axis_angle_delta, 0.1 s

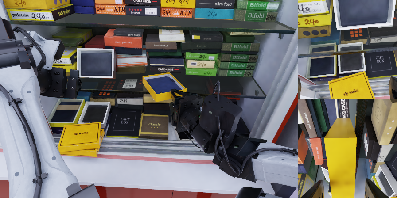R 243 -36 235, 89 45 1, 2 0 -100, 45. L 188 274 292, 85 2 -53, 1 -100 -4, 98. Camera -228 -1 538, 83 7 -55, 10 -99 2

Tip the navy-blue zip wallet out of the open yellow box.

right position: 0.8 0.6 -0.1; rotation: 0.04 0.70 0.71 0.7; gripper: 4.5
left position: 0.0 0.0 0.0
